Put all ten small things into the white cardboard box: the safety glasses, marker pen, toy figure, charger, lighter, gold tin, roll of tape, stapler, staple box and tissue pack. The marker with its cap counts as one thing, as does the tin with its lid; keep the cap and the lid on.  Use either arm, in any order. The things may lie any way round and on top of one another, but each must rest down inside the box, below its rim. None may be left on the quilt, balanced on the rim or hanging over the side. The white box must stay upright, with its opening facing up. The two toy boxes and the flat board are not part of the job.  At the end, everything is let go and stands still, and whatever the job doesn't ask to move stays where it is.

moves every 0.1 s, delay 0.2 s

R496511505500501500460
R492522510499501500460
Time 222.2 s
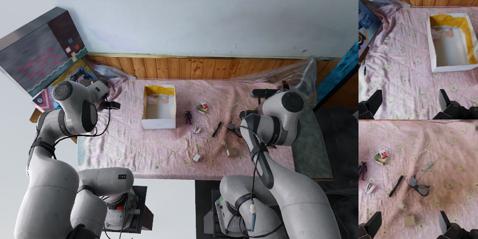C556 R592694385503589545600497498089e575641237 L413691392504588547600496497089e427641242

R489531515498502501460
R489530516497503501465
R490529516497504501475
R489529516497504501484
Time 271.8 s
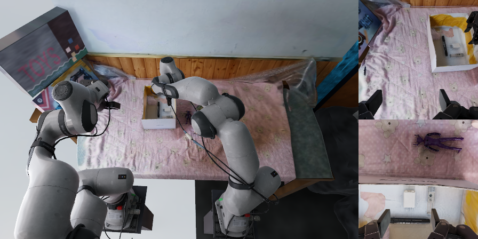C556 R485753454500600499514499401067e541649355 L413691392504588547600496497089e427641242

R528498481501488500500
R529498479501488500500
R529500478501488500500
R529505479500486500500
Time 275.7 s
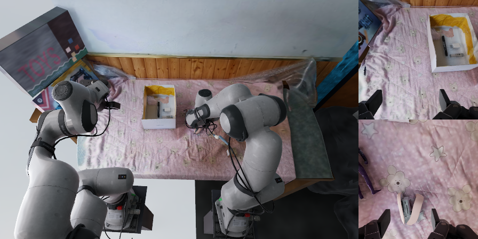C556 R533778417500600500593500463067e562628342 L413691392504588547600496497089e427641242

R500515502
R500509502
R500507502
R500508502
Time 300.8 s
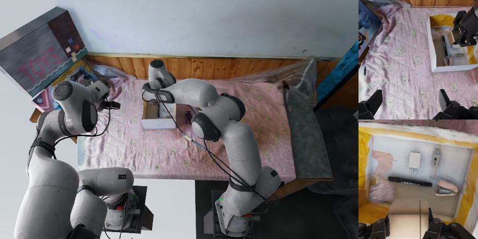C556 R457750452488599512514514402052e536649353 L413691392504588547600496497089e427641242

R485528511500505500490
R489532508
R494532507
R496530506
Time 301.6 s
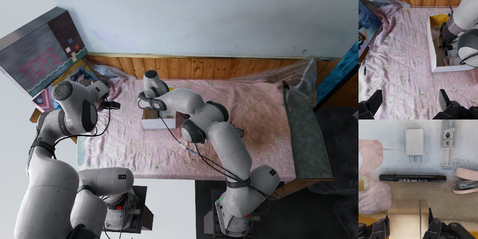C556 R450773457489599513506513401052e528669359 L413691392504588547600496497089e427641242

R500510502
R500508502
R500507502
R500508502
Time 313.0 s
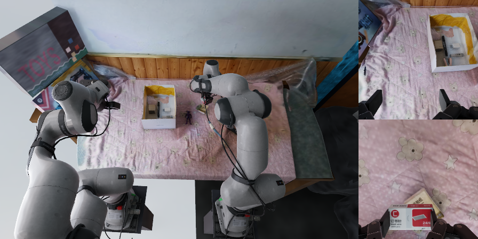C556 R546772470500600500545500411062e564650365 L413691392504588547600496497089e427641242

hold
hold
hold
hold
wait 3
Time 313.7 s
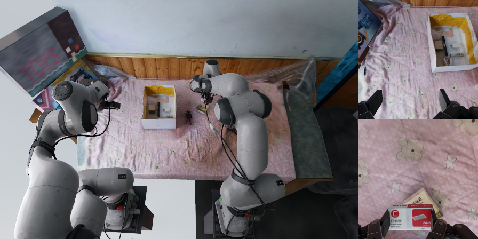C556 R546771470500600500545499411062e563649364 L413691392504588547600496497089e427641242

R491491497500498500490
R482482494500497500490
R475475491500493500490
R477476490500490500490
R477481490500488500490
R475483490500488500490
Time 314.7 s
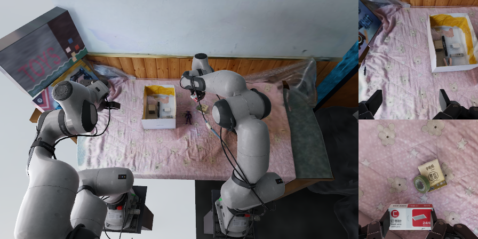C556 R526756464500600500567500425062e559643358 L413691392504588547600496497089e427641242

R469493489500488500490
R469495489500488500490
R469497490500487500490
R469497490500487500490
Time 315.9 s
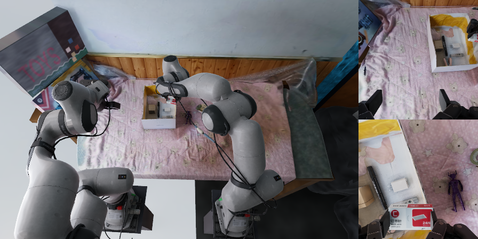C556 R484751451500600500599500484062e547646356 L413691392504588547600496497089e427641242

R472513492500486500490
R473518493500491500490
R481527496500495500490
R487532499
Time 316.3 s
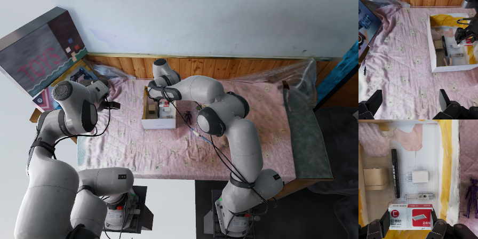C556 R472756446501600500600499506062e543651358 L413691392504588547600496497089e427641242

R492534501
R494530502
R496523501
R500518502
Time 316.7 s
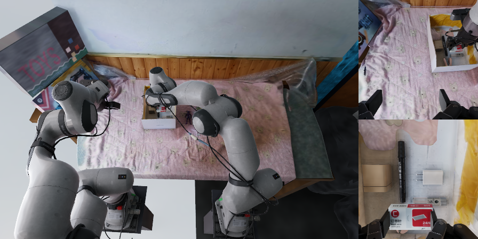C556 R467770445500600499600500507062e539657360 L413691392504588547600496497089e427641242

R500515502
R499513502
R499511502
R499508502
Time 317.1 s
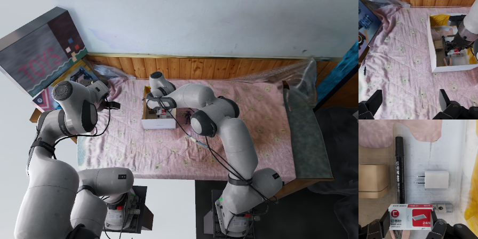C556 R468776445500600499600500507062e538661362 L413691392504588547600496497089e427641242

R499507501
R499507501
R499508502
R499508502
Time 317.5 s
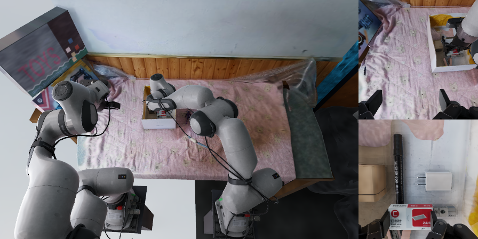C556 R467779445500600499600500507062e538662362 L413691392504588547600496497089e427641242

R499505502
R499501501
hold
hold
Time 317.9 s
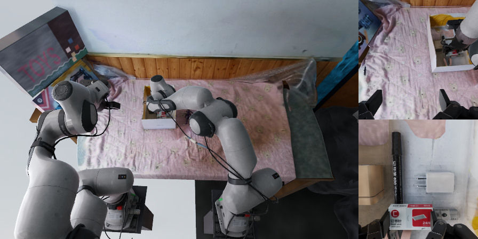C556 R467782446500600500600500507062e537664363 L413691392504588547600496497089e427641242

hold
R500500501500500500516
R499500501500500500516
R499500501500500500516
R500501500500500500510
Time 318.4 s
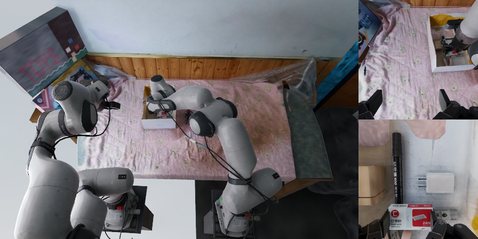C556 R467781446500600500600500507064e537664363 L413691392504588547600496497089e427641242

hold
hold
hold
hold
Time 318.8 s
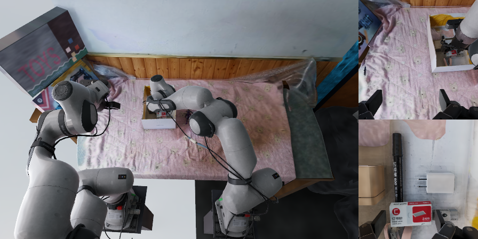C556 R467781446500600500600500507077e537663363 L413691392504588547600496497089e427641242

R500488501
R500475501
R503454500
R505444498
R519448503499498500500
R532458508499496500500
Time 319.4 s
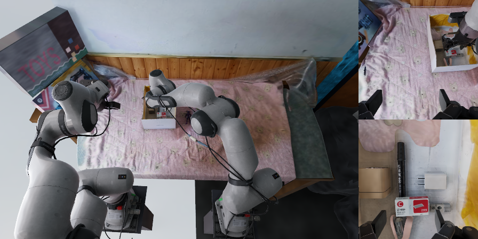C556 R468768447501600501600499507077e539658361 L413691392504588547600496497089e427641242

R537478510499493501500
R533488508499491501500
R529495506499490501500
R529496508499489501500
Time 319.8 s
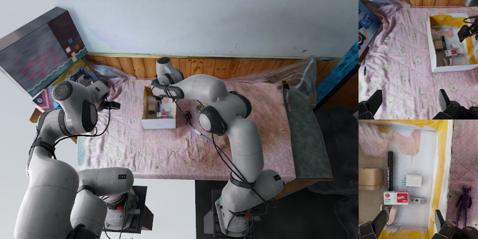C556 R482753451501600500599499517077e547647358 L413691392504588547600496497089e427641242

R532497509499488501500
R531499509500488500500
R530501508500487500500
R530502508500486500500
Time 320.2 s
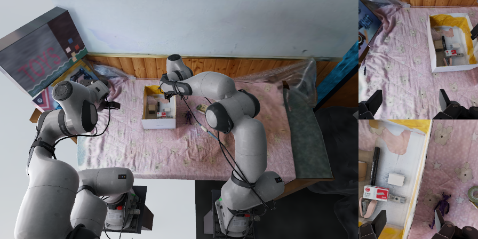C556 R496752455500600500594500533077e553645358 L413691392504588547600496497089e427641242

R532504509500485501500
R532505510500484501500
R530508509500483501500
R528509509500482500500
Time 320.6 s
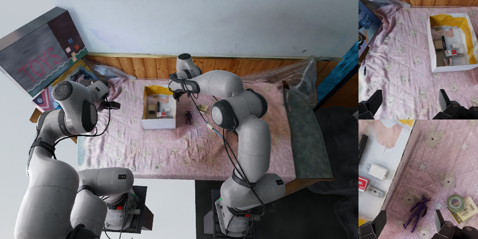C556 R508753459501600500586500551077e559643359 L413691392504588547600496497089e427641242

R527513509500481500500
R527516509499481501500
R524519508499482501500
R520518507500484501500
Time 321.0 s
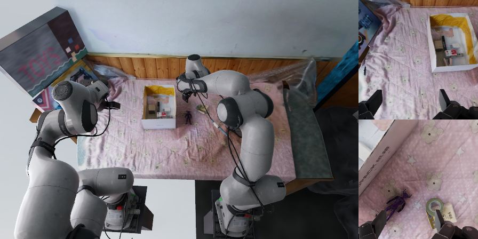C556 R521758462501600500569500573077e564644361 L413691392504588547600496497089e427641242

R511513505501489500500
R508510503500493500500
R508510502500495500500
R508511503500497501500
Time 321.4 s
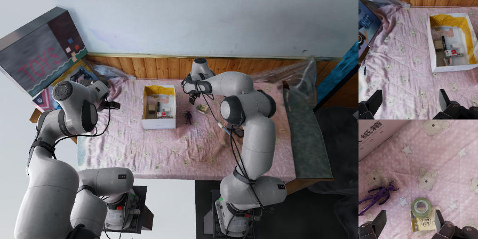C556 R529765465501600500552500586077e568647364 L413691392504588547600496497089e427641242

R507509503500497501500
R505506502
R503504502500498500500
R503505502
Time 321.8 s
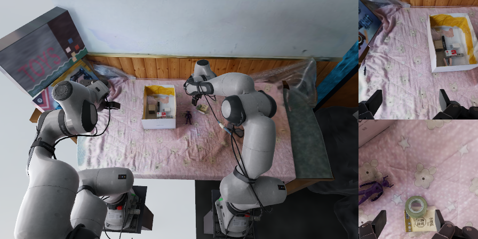C556 R532769465500600500549500587077e569649365 L413691392504588547600496497089e427641242

R503506502500498500500
R504506502
R503503502500498500500
hold
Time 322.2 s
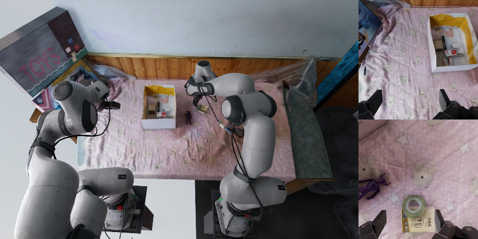C556 R534771466500600500546500589077e570650366 L413691392504588547600496497089e427641242

hold
hold
hold
R500512500500500500495
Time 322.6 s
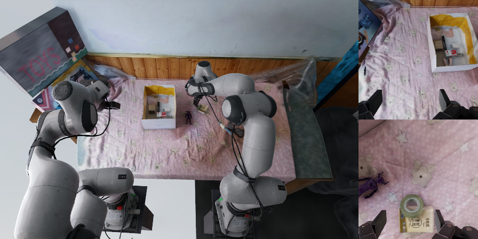C556 R535771466500600500545500589077e570651366 L413691392504588547600496497089e427641242

R500521500500501501495
R499519501
R500513501
R500508501
R500512500
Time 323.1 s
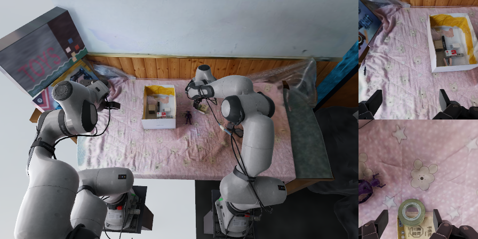C556 R534778466499600500546501589072e570654368 L413691392504588547600496497089e427641242

R500513501
R500509502
R500506502
R500506501
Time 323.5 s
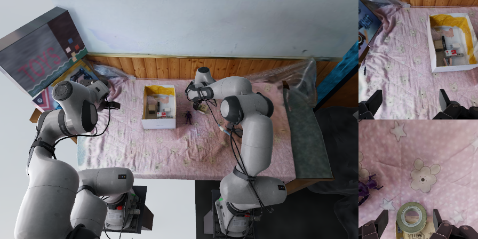C556 R534783466499600500546501589072e570656369 L413691392504588547600496497089e427641242

R500508501
R501507501
R501504501
hold
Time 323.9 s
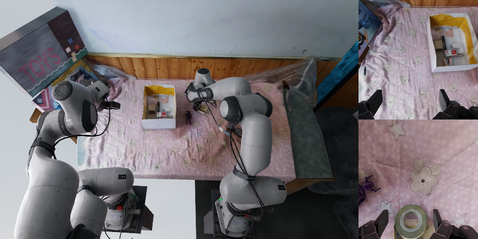C556 R534785466499600500546501589072e570657370 L413691392504588547600496497089e427641242

hold
hold
hold
R500500500500500499460
R500500500500500499460
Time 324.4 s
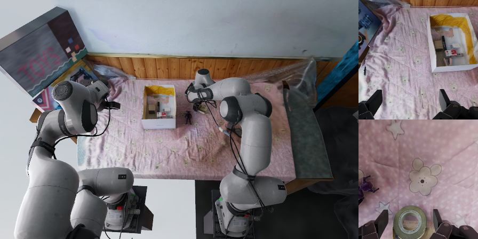C556 R534786466499600500546500589072e570657370 L413691392504588547600496497089e427641242

R500499500500500500460
R501499500499500500460
R501500500499500500460
R499500500500500500460
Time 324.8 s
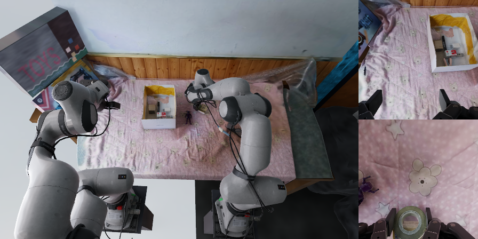C556 R535786466500600500546500589048e569657370 L413691392504588547600496497089e427641242

R498501500500500501460
R499501500500500501460
hold
hold
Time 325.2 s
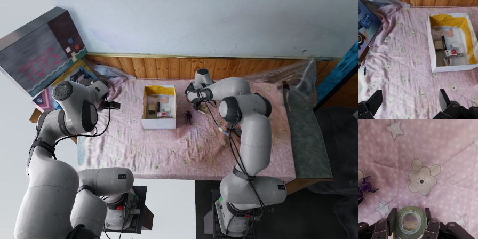C556 R534785466500600500546500589048e569657370 L413691392504588547600496497089e427641242

hold
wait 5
R500494500
R500487500
R501472499
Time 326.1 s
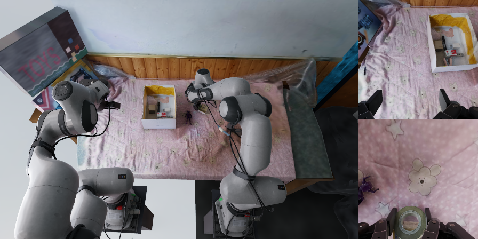C556 R534786466500600500546500589048e570657370 L413691392504588547600496497089e427641242

R501463497
R501475497
R501494498
R501507499
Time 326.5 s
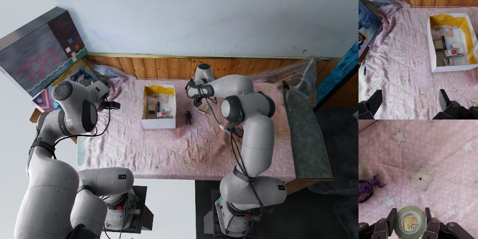C556 R534774466499600500546500589048e570652367 L413691392504588547600496497089e427641242

R501502501
R501497501
R500498500
hold
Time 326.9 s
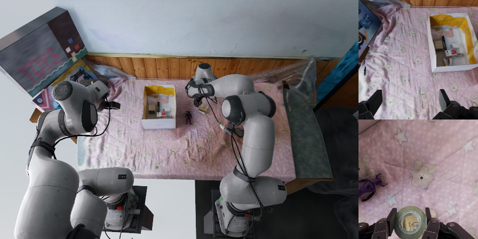C556 R534775466499600500546501589048e570652367 L413691392504588547600496497089e427641242

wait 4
R493489501
R485479502500498500490
R473464503501495500490
R467457503502493501490
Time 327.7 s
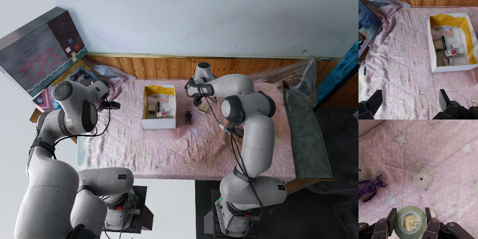C556 R531771467500600500545500589048e569650366 L413691392504588547600496497089e427641242

R465455504503493501490
R466456504503493501490
R465459504502493501490
R464461504502493501490
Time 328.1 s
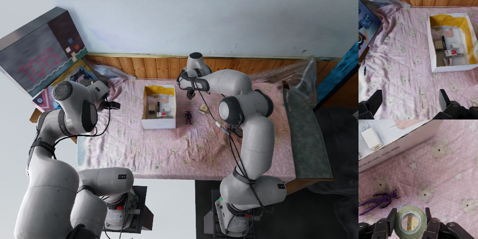C556 R517752469499600505535496594048e565647363 L413691392504588547600496497089e427641242

R468469504502494501490
R473477505502495501490
R475484505501495500490
R472484505501495500490
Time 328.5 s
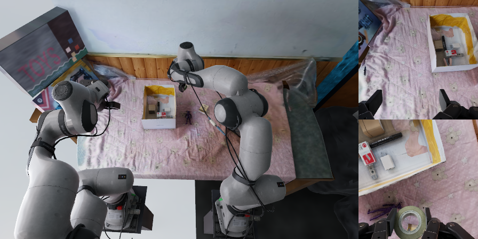C556 R504739471497600508527493596048e560646361 L413691392504588547600496497089e427641242

R468485505502495500490
R468487505502495501490
R469492505502495501490
R468494506502495501490
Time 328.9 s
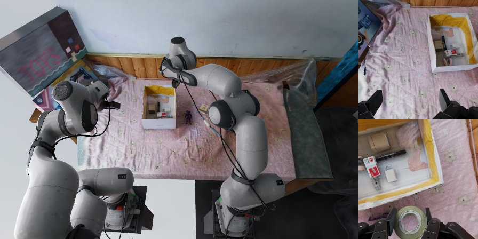C556 R492732473496599510520491597048e554651363 L413691392504588547600496497089e427641242

R467499506502495501490
R466503506502494500490
R475517506502493500490
R483527504502494501490
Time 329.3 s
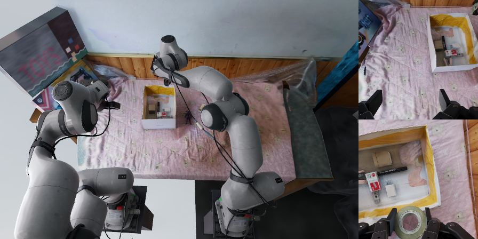C556 R478730475494599513513488598048e548658365 L413691392504588547600496497089e427641242

R495534503503493502490
R500533503504492501490
R501533500503493501490
R499532499503493501490
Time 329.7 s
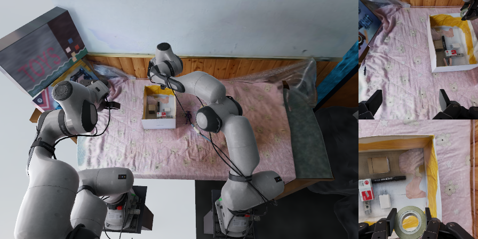C556 R472742477492598516503484599048e544665367 L413691392504588547600496497089e427641242

R499533500502495501490
R500534500501497501490
R500534501
R500534501
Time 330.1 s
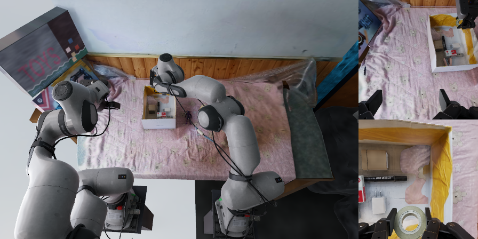C556 R472756477490598518494481598048e546666368 L413691392504588547600496497089e427641242

R500533501
R499519501
R499514502
R499513501
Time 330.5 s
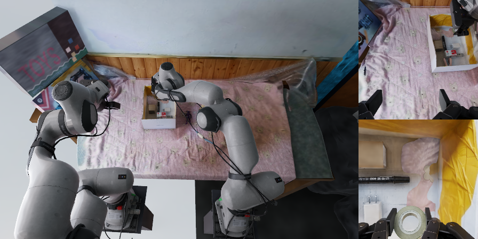C556 R472772476489598518494481598048e545673370 L413691392504588547600496497089e427641242

R499519501
R499517502
R500510502
R500507501
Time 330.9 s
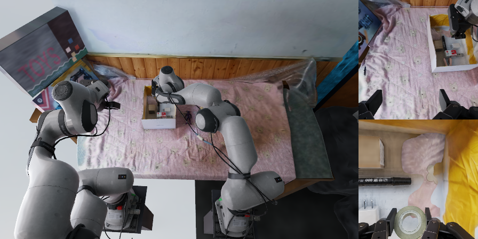C556 R472778476489598518494481598048e545676371 L413691392504588547600496497089e427641242

R499507501
R499508501
R499504502
R500504502
